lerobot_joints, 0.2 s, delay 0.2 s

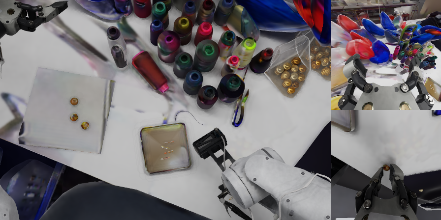R joints -8 -43 -20 -119 -18 26 69, 261 -157 40, 0 0 -100, 80 -61 0, 17. L joints 83 -85 -122 -126 50 -31 -62, 462 336 321, 93 -28 -25, -28 -96 3, 120. Camera 199 -6 1025, 16 6 -98, 34 -94 0
{"right_j1.pos": -8.1, "right_j2.pos": -43.2, "right_j3.pos": -20.2, "right_j4.pos": -119.0, "right_j5.pos": -17.8, "right_j6.pos": 26.4, "right_j7.pos": 68.8, "right_grip.pos": 14, "left_j1.pos": 83.3, "left_j2.pos": -84.7, "left_j3.pos": -121.8, "left_j4.pos": -126.2, "left_j5.pos": 50.2, "left_j6.pos": -31.4, "left_j7.pos": -62.0, "left_grip.pos": 100}

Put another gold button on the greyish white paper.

{"right_j1.pos": -7.6, "right_j2.pos": -44.7, "right_j3.pos": -19.6, "right_j4.pos": -118.9, "right_j5.pos": -17.3, "right_j6.pos": 26.7, "right_j7.pos": 69.8, "right_grip.pos": 0, "left_j1.pos": 83.3, "left_j2.pos": -84.7, "left_j3.pos": -121.8, "left_j4.pos": -126.2, "left_j5.pos": 50.2, "left_j6.pos": -31.4, "left_j7.pos": -62.0, "left_grip.pos": 100}
